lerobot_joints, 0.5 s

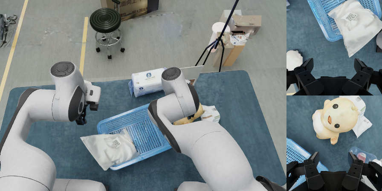R joints -9 -21 27 -148 -6 120 -5, 368 -179 223, -8 -28 -96, -34 -89 29, 60. L joints 0 -41 0 -154 1 113 46, 329 254 305, -1 2 -100, -100 2 1, 85. Camera -11 4 1142, 46 1 -89, 4 -100 1
{"right_j1.pos": -9.1, "right_j2.pos": -20.9, "right_j3.pos": 27.1, "right_j4.pos": -148.1, "right_j5.pos": -5.9, "right_j6.pos": 120.3, "right_j7.pos": -4.9, "right_grip.pos": 71, "left_j1.pos": -0.2, "left_j2.pos": -40.7, "left_j3.pos": -0.4, "left_j4.pos": -153.6, "left_j5.pos": 1.1, "left_j6.pos": 112.6, "left_j7.pos": 45.6, "left_grip.pos": 100}

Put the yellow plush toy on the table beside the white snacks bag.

{"right_j1.pos": -7.9, "right_j2.pos": -22.6, "right_j3.pos": 26.1, "right_j4.pos": -145.8, "right_j5.pos": -3.1, "right_j6.pos": 114.9, "right_j7.pos": -7.8, "right_grip.pos": 71, "left_j1.pos": -0.2, "left_j2.pos": -40.7, "left_j3.pos": -0.4, "left_j4.pos": -153.6, "left_j5.pos": 1.1, "left_j6.pos": 112.6, "left_j7.pos": 45.6, "left_grip.pos": 100}
